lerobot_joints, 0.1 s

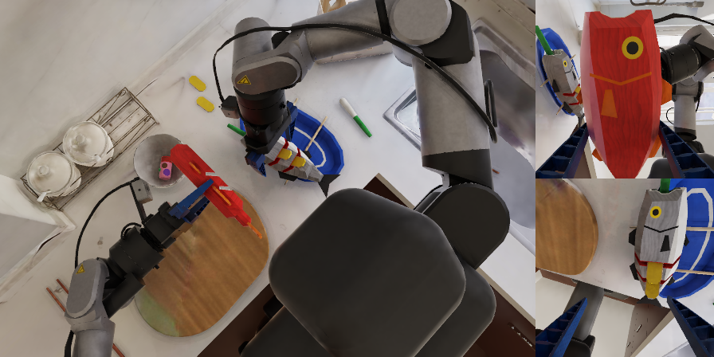R joints -97 -64 93 -95 60 -77 122, 300 -154 337, -35 15 -93, 21 -95 -23, 100. L joints -42 55 -59 -87 -8 -55 -59, 336 2 385, 0 -100 0, 0 0 100, 77. Camera 141 30 1240, 15 -15 -98, -70 -71 0
{"right_j1.pos": -96.6, "right_j2.pos": -63.8, "right_j3.pos": 93.1, "right_j4.pos": -95.3, "right_j5.pos": 59.5, "right_j6.pos": -77.4, "right_j7.pos": 122.4, "right_grip.pos": 99, "left_j1.pos": -42.2, "left_j2.pos": 55.1, "left_j3.pos": -59.4, "left_j4.pos": -86.6, "left_j5.pos": -8.1, "left_j6.pos": -54.5, "left_j7.pos": -59.2, "left_grip.pos": 76}

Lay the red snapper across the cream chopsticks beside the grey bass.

{"right_j1.pos": -87.4, "right_j2.pos": -66.2, "right_j3.pos": 86.2, "right_j4.pos": -88.1, "right_j5.pos": 48.5, "right_j6.pos": -74.9, "right_j7.pos": 111.0, "right_grip.pos": 100, "left_j1.pos": -42.2, "left_j2.pos": 55.1, "left_j3.pos": -59.4, "left_j4.pos": -86.6, "left_j5.pos": -8.1, "left_j6.pos": -54.5, "left_j7.pos": -59.2, "left_grip.pos": 36}
